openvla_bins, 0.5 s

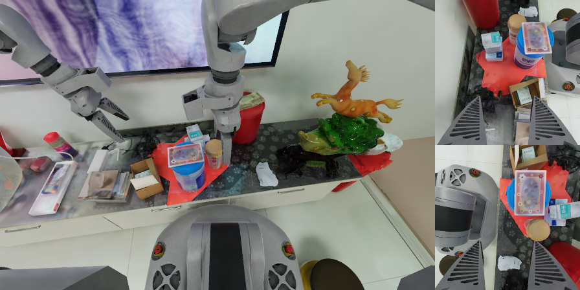R 14 8 550, 0 63 78, -21 -76 62, 100. L -337 -60 626, 33 55 77, 17 77 -62, 101. Base. Head 0 51. Camera 705, 0 -63 -78

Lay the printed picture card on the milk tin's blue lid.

131 128 127 128 128 128 216 128 128 128 128 128 128 217 128 128 128 128 128
